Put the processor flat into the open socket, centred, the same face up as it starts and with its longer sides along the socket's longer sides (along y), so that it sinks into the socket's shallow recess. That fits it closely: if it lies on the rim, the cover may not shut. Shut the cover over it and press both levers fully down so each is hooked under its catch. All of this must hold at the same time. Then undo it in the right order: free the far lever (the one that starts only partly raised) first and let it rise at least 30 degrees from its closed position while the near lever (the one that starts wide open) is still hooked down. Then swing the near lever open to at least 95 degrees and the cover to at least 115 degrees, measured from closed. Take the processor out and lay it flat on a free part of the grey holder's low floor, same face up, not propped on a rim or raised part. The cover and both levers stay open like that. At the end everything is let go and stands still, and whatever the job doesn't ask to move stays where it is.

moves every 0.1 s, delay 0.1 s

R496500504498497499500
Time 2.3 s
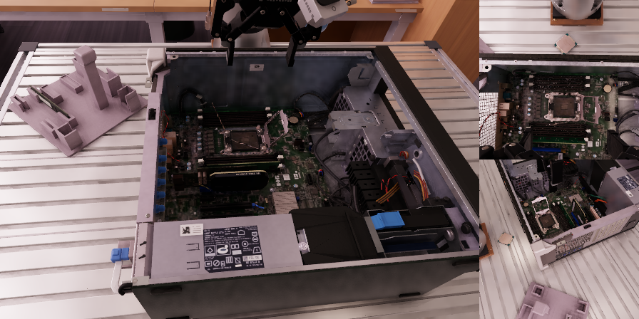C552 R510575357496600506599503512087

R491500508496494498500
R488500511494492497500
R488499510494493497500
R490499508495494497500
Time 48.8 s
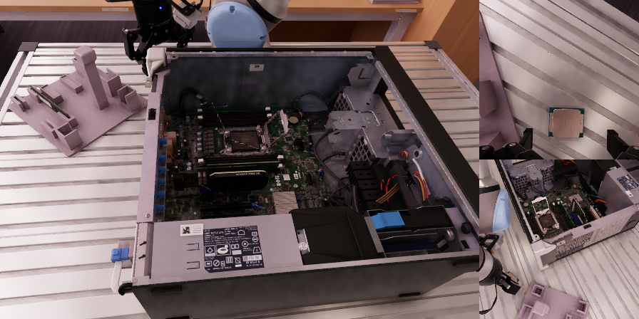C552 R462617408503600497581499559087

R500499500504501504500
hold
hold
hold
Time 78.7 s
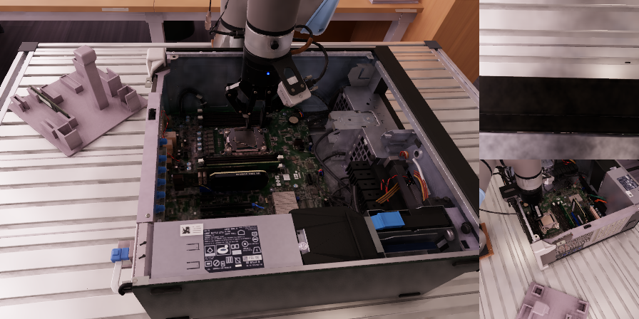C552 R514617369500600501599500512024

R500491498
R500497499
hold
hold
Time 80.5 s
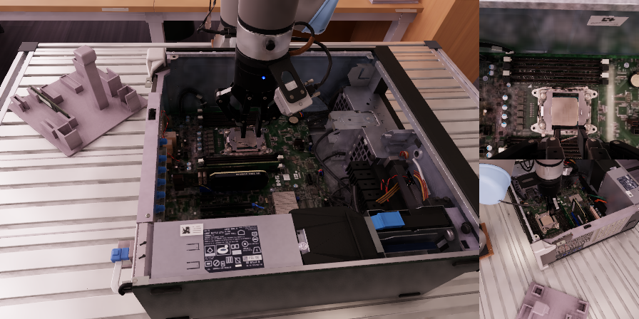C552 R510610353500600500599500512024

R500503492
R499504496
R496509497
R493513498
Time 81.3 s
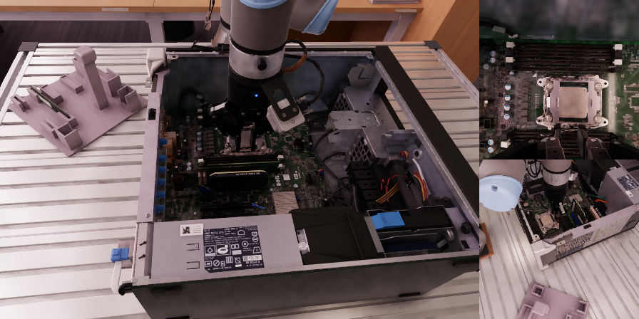C552 R508615351500600500599500512024

R497511501
R497509501
R498508501
R498507501
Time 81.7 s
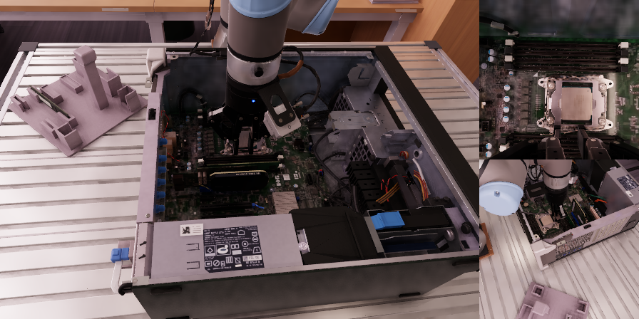C552 R507618351500600500599500511024

R499505501
R500503501
R498497501506499499500
R495492502512499497500
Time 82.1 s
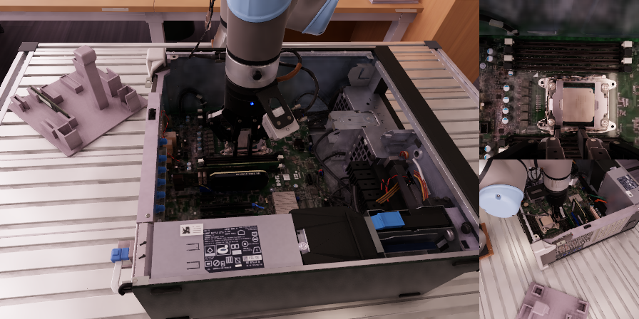C552 R507618351501600504599499512024

R492492502516499496500
R492496502514499495500
R494500501510499496500
R495500501509499497500
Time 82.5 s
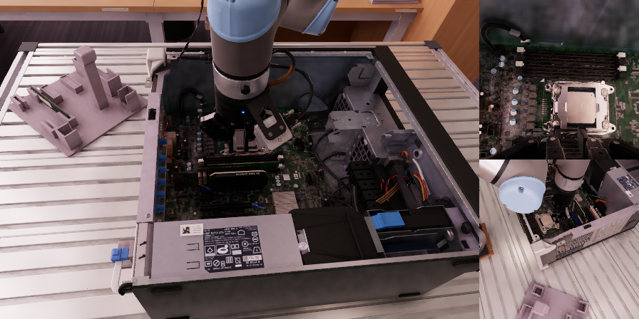C552 R504616351506598519599492512024

R495502501509499497500
R494502501509499497500
R494502501508499497500
R495501501507500497500
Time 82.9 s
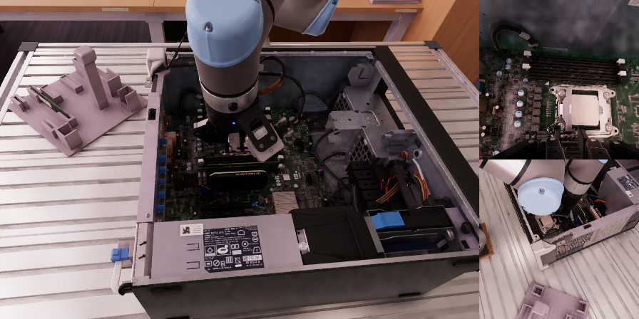C552 R503616351508596528598488512024

R496501501506500497500
R497502501505500498500
R497502501505499498500
R496503501505499498500
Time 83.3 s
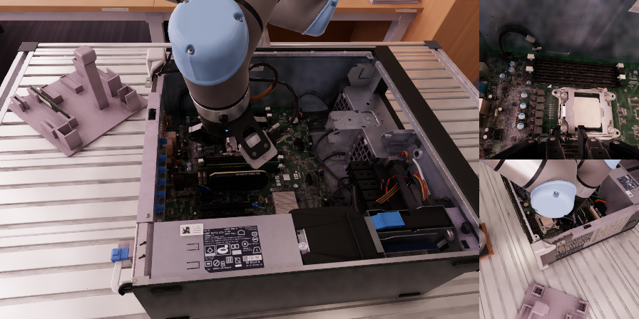C552 R502617352511593535598484512024

R497502501504499498500
R497502501504500499500
R498502501
R499504501
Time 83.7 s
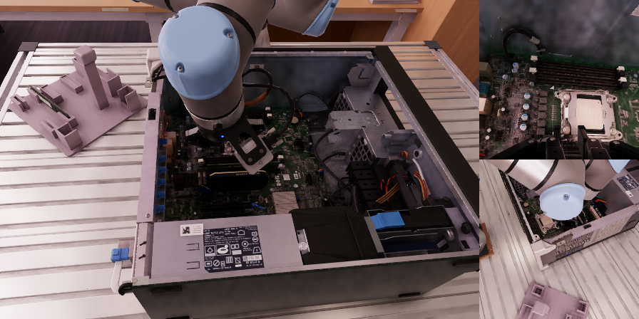C552 R501617352512591539598482511024

R500504501
R500505501
R499504501
R499505501
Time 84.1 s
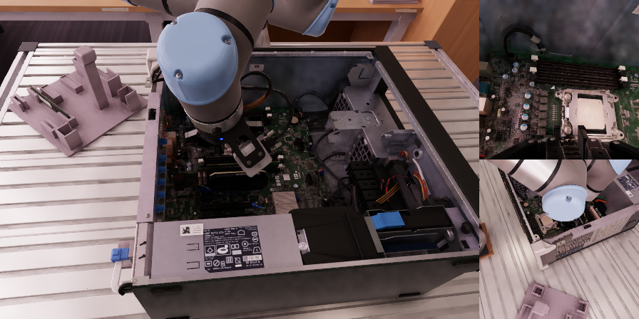C552 R501618352512591539598482511024

R499504501
R500505501
R500503501
R500503501
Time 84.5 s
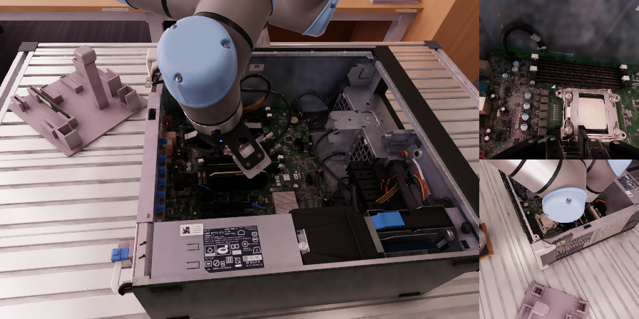C552 R501619352512591539598482511024

hold
hold
hold
hold
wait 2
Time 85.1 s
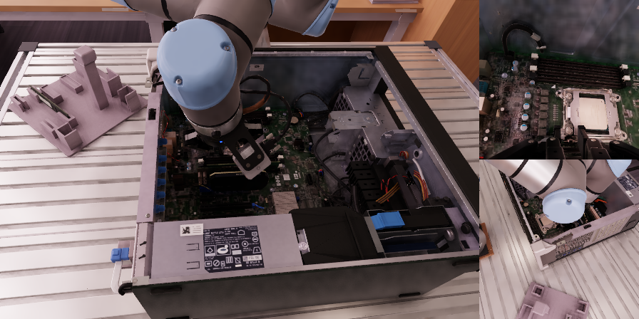C552 R501619352512591539598482511024

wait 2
R499500500501500498500
R498501500501500497500
hold
R500502500
hold
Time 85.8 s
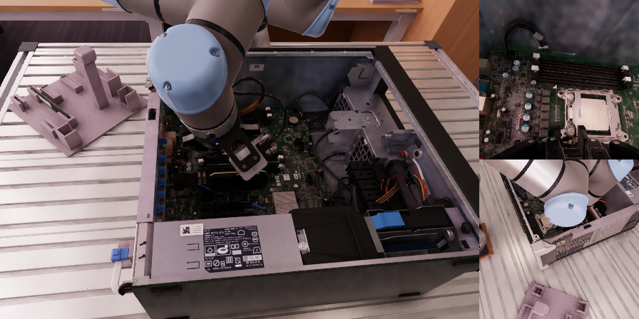C552 R500620352515590540597479511024

R500502499
hold
hold
R501500500
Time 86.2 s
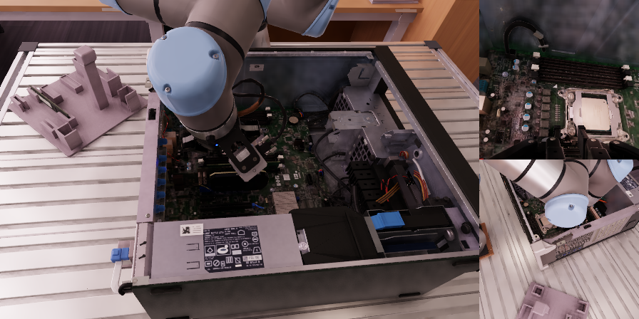C552 R500620352515590540597479511024

hold
R502500500
R502500500
R502500500
R502500500
hold
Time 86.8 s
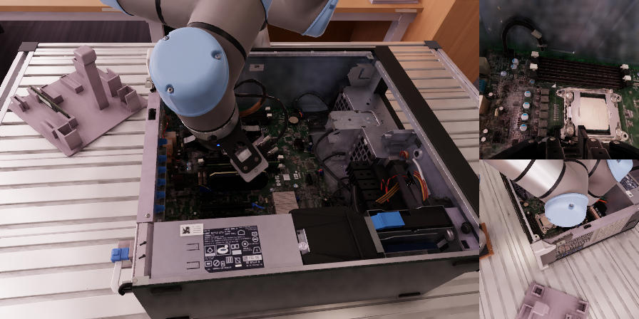C552 R501620352515590540597479511024

R502499500
hold
R502499500
R502499500
R502498500
R502497500
R502496500
R502495500
R502495500
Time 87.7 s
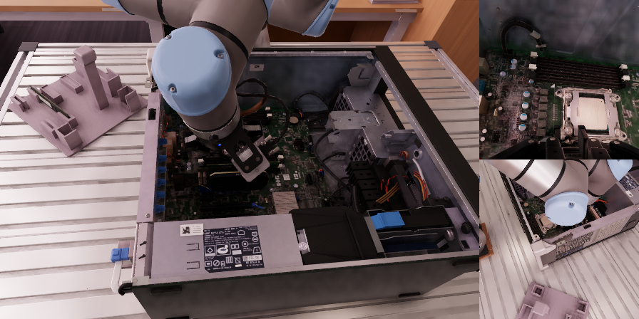C552 R501619352514590540597480511024

R502494500
R502494500
R502494501
R503494501
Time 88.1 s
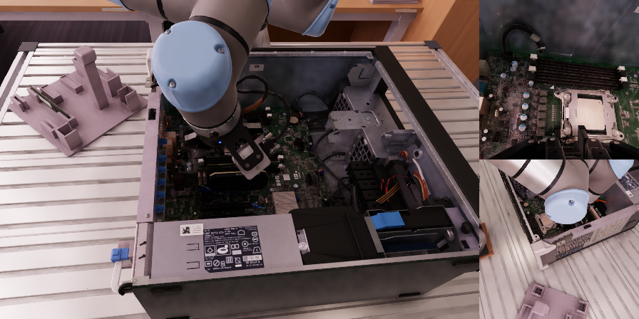C552 R501618352514590540597480511024

R503494501
R503493501
R504491500
R504488500
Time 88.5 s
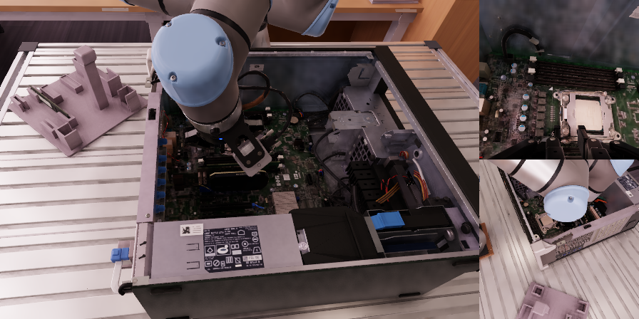C552 R501616352514590540597480511024

R505487500
R505487501
R504487500
R504487500
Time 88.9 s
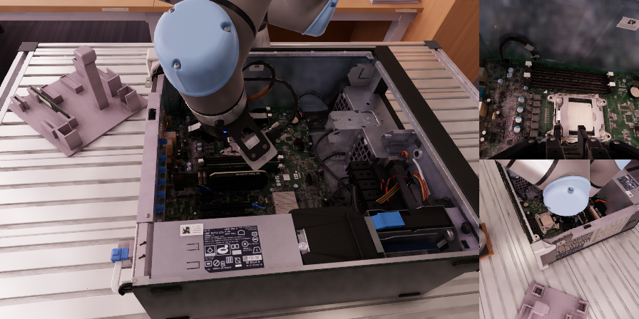C552 R503612352515590540597479511024

R505487499
R506487500
R503488500
R500489501
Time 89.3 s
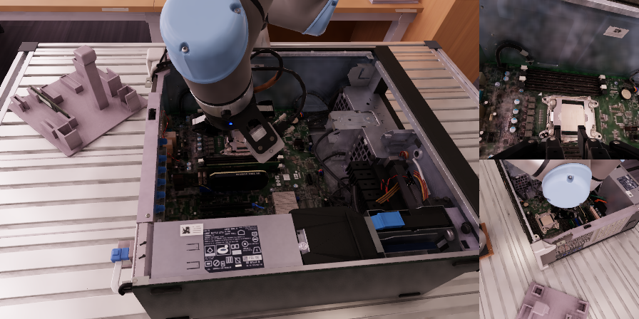C552 R505608353515590540597479511024

R498493503
R499495504
R499497505
R499497505
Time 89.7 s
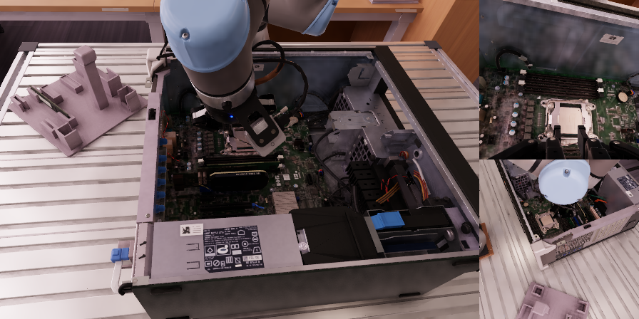C552 R505607354515590540597479511024

R499498505
R500498505
R500498504
R500497504
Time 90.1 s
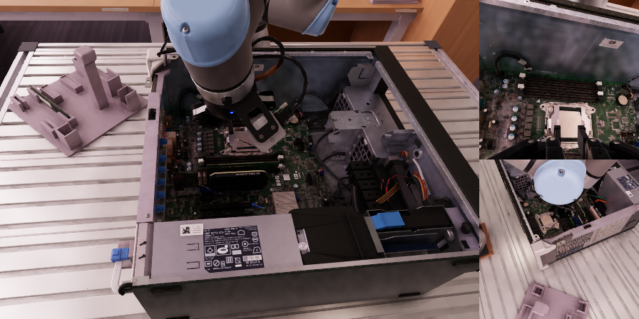C552 R505606355515590540597479511024

R499498503
R500498503
R500498503
R500498503
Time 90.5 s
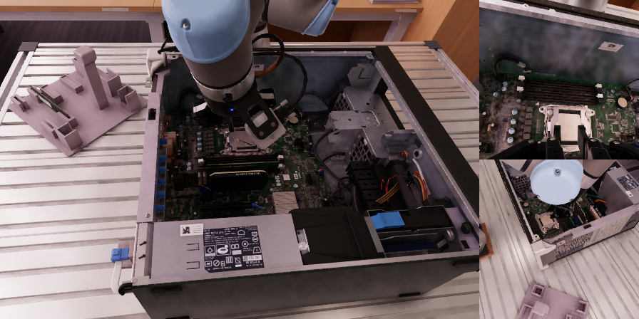C552 R505606356515590540597479511024

R499498503
R499498503
R499498503
R500498504
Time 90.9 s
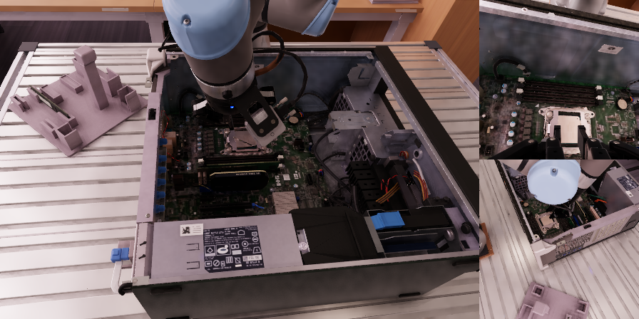C552 R505606357515590540597479511024

R500498504
R500498503
R499498502
hold
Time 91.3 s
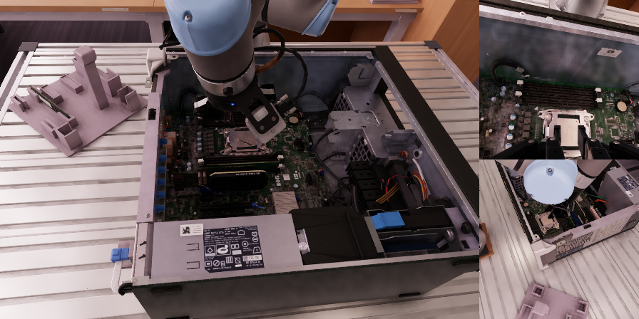C552 R505606358515590540597479511024

hold
hold
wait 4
R501504504502499502540
R502508509503498505540
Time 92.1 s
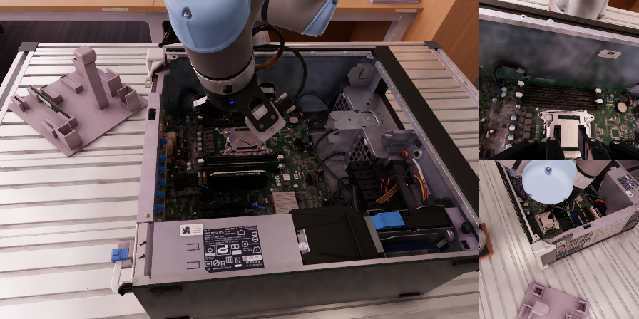C552 R505606359513590541597481511031

R502512512504496506540
R502513512504496506540
R502513512504496506533
R502510509503498504521
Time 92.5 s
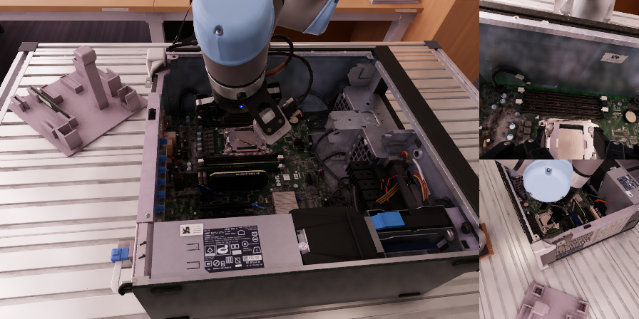C552 R505609363505589545598487515073

R501510509503498504509
R501510508503498504500
R502512510503497506500
R502511509503497505500
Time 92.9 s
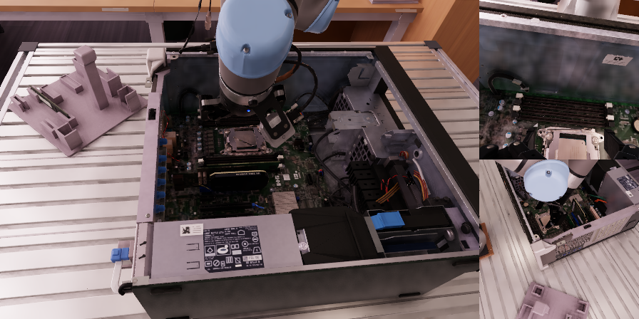C552 R506612366498588548598492518082

R502510509503497504500
R501509508503498503500
R501508507502498503500
R501506505502499503500
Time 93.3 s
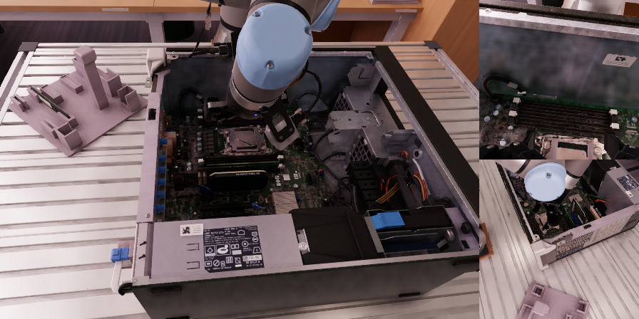C552 R506615369493586550598496520082

R501506504
R501507503502499502500
R501507503
R501507503
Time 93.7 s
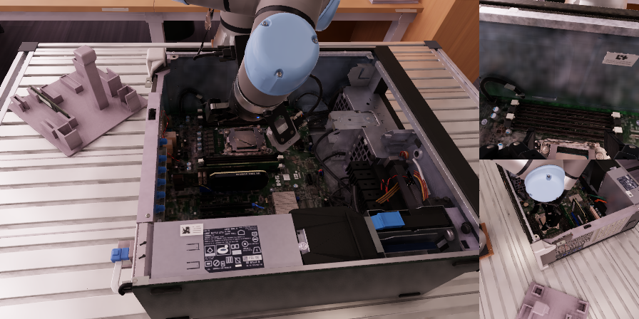C552 R506617370490585551598499522082

R501506503501500501500
R501506502
R500505501
R500505500
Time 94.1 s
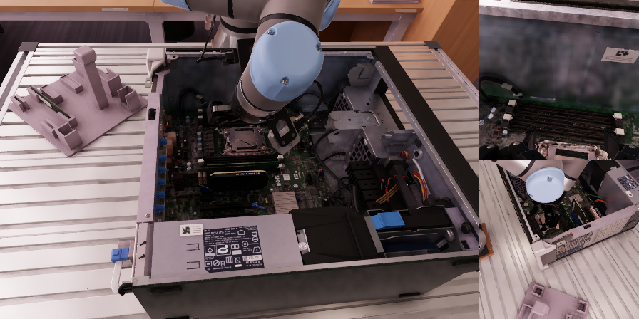C552 R506618371489585552598499522082

R500505500
R500505500
R501505501
R501505501
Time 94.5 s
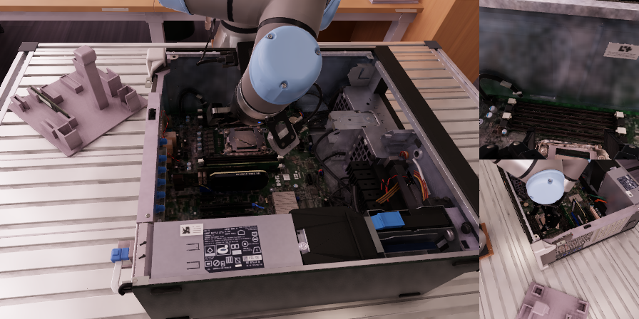C552 R506619371489585552598499522082

R501505501
R500505500
R500504500
R500504500
